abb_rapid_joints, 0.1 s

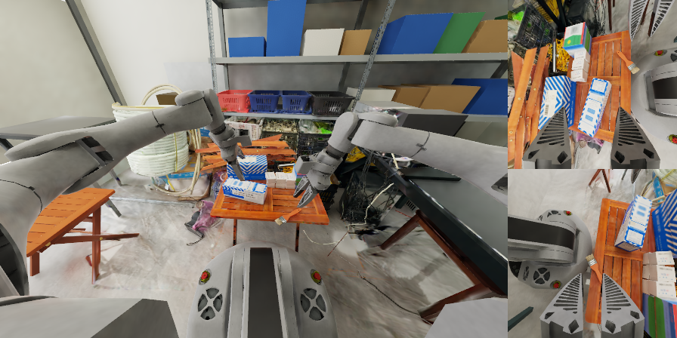R joints -6 -66 -63 -124 9 -49 78, 321 -159 151, 7 29 -95, 99 7 10, 45. L joints -4 47 66 -112 1 59 -72, 456 83 224, 35 -28 -90, -94 -3 -35, 119. Base. Camera -123 27 600, 83 0 -55, 0 -100 0
T_ROB_R: MoveAbsJ [-6.5,-66.1,-62.6,-123.8,8.6,-48.9,77.6], vmax, fine, tool0;
T_ROB_R: g_MoveTo 45.1;
T_ROB_L: MoveAbsJ [-3.5,46.7,66.1,-112.0,0.9,59.0,-71.8], vmax, fine, tool0;
T_ROB_L: g_MoveTo 119.1;
Set_base [0.0,0.0,0.0];

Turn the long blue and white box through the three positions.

T_ROB_R: g_MoveTo 44.3;
Set_base [9.9,-0.9,0.3];
